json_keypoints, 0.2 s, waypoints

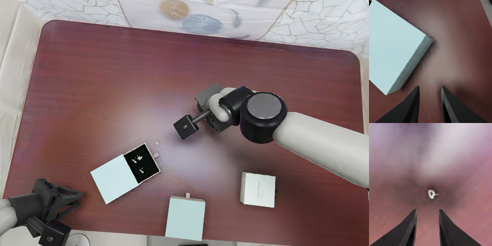R 457 -37 50, -1 0 -100, 88 48 -1, 23. L 266 313 54, 0 -53 -85, -86 44 -27, 23. Camera 347 67 590, 17 -5 -98, -6 -100 4
{"right": {"points": [459.0, -36.9, 169.6, 438.5, -47.0, 49.9, 476.2, -26.2, 49.4]}, "left": {"points": [266.0, 375.9, 156.2, 247.8, 322.0, 48.4, 284.5, 303.3, 60.1]}}

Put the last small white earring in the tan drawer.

{"right": {"points": [478.1, -73.0, 169.4, 458.4, -84.0, 49.6, 496.8, -63.4, 49.3]}, "left": {"points": [267.6, 376.0, 157.9, 249.3, 322.3, 49.9, 287.0, 303.1, 62.0]}}
